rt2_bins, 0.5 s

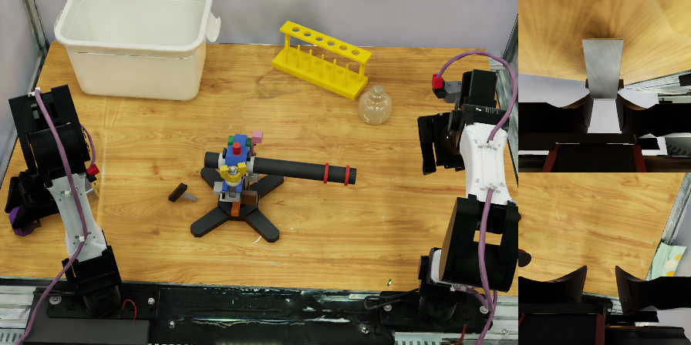R 239 -325 158, 56 9 -82, 17 -99 1, 55. L 179 503 46, -25 43 -87, -86 -51 -1, 43. Camera -668 0 1199, 64 2 -77, 3 -100 0

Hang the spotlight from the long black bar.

0 128 128 128 128 128 128 97 127 128 145 128 129 128 255
